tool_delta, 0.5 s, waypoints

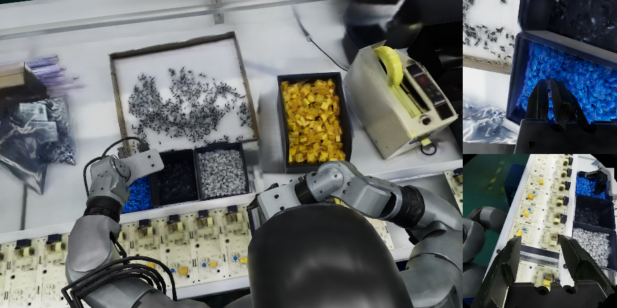R 50 618 114, -69 67 -28, -37 0 93, 49. L -237 757 248, -2 96 27, 40 26 -88, 6. Camera 798, 0 93 37, 100 0 0

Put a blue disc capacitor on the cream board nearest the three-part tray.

R500501500500500500501 L499494490501500500495
